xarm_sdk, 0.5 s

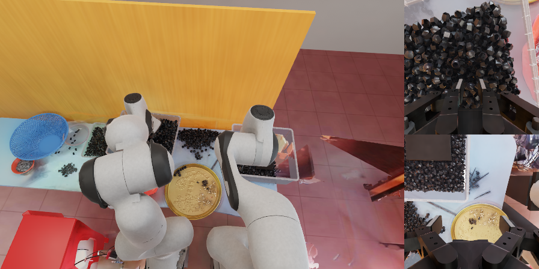R 327 -150 322, 0 2 -100, -100 -1 0, 85. L 480 307 156, -1 0 -100, -94 34 1, 22. Camera -84 -3 1178, 52 3 -86, 7 -100 1
right.set_servo_cartesian([327.5, -150.1, 321.5, -179.9, 1.0, -89.6])
right.set_gripper_position(849)
left.set_servo_cartesian([480.4, 307.3, 156.1, 179.4, 0.0, -110.0])
left.set_gripper_position(224)

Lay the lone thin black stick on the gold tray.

left.set_servo_cartesian([481.2, 308.4, 155.1, 179.6, -0.2, -110.0])
